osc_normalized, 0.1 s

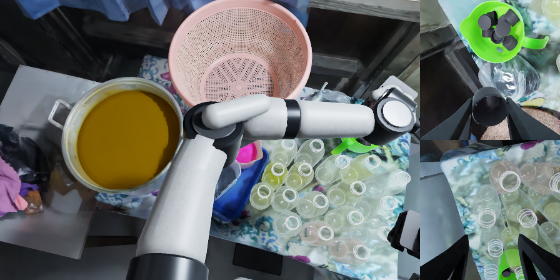R 179 -228 274, -7 4 -100, 24 97 2, 48. L 472 -170 242, 31 -10 -95, -79 52 -32, 33. Camera 122 84 919, 28 16 -95, 21 -97 -10

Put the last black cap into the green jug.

[0.000, 0.000, 0.000, 0.000, 0.000, 0.000, -0.10, 0.041, -0.033, -0.150, 0.000, 0.000, 0.000, 0.38]
